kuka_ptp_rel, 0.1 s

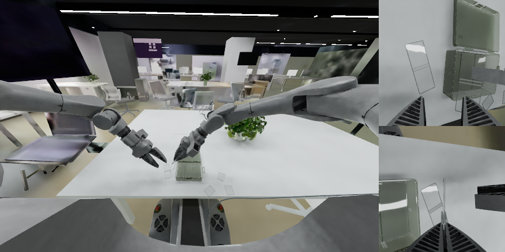R joints 12 -38 -118 -99 -9 23 27, 211 89 112, 3 59 -81, 8 80 59, 1. L joints -34 66 143 -98 -150 52 10, 173 169 122, 1 -56 -83, 7 -82 56, 50. Base. Camera -240 24 601, 87 -2 -50, -2 -100 2

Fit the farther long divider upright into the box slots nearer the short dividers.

R: PTP_REL {A1 2.34, A2 0.85, A3 -0.63, A4 -1.81, A5 3.33, A6 -3.82, A7 5.88}
R: GRIP(0.0)
L: PTP_REL {A1 -1.30, A2 -2.04, A3 1.04, A4 -3.14, A5 -4.78, A6 -5.07, A7 6.54}
L: GRIP(51.0)
